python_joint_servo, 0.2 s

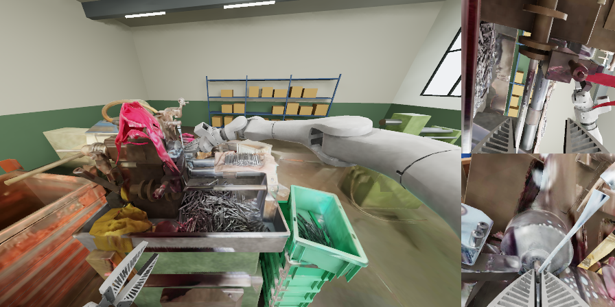R joints 44 -13 -102 -60 60 2 32, 684 270 70, 25 87 -43, 88 -2 47, 4. L joints 128 8 -27 -124 -112 38 -42, 269 276 -83, 96 -28 7, -1 22 97, 58. Base. Camera 57 24 359, 89 1 -45, 1 -100 0
right.servo_j([0.770, -0.226, -1.789, -1.048, 1.047, 0.033, 0.556])
right.gripper.move(0.004)
left.servo_j([2.237, 0.144, -0.473, -2.163, -1.948, 0.663, -0.729])
left.gripper.move(0.058)
base.move(0.000, 0.000, 0.000)

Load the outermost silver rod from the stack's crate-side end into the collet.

right.servo_j([0.770, -0.226, -1.789, -1.048, 1.053, 0.041, 0.550])
right.gripper.move(0.019)
left.gripper.move(0.060)
